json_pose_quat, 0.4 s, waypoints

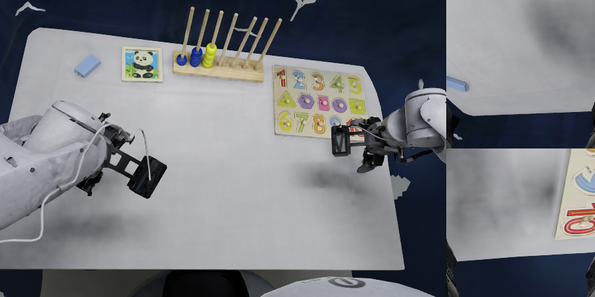R 427 -339 88, 11 0 -99, 99 -8 11, 118. L 376 272 150, 22 -13 -97, -83 49 -26, 120. Camera 147 196 850, 34 -22 -92, -7 -98 21
{"right": {"position": [0.427, -0.339, 0.088], "rotation": [0.037, 0.735, 0.676, 0.039], "gripper": 0.118}, "left": {"position": [0.376, 0.272, 0.150], "rotation": [0.065, -0.493, 0.860, -0.112], "gripper": 0.120}}

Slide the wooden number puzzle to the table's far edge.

{"right": {"position": [0.390, -0.356, 0.112], "rotation": [0.016, 0.732, 0.681, 0.016], "gripper": 0.117}}
